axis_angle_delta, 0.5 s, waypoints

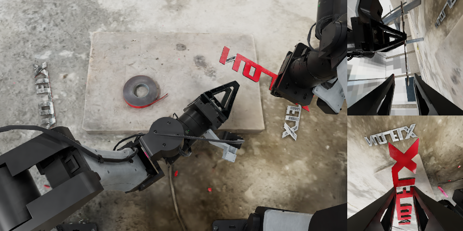R 291 -260 155, 24 7 -97, -87 47 -18, 36. L 277 -150 158, 67 -73 11, 27 11 -96, 40. Camera 2 2 700, 37 -6 -93, -2 -100 6

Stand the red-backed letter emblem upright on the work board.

right position: -0.6 -0.2 1.3; rotation: 0.34 -0.29 -0.89 5.1; gripper: 2.4
left position: 0.7 -0.5 0.1; rotation: -0.95 0.28 -0.14 0.4; gripper: 4.0
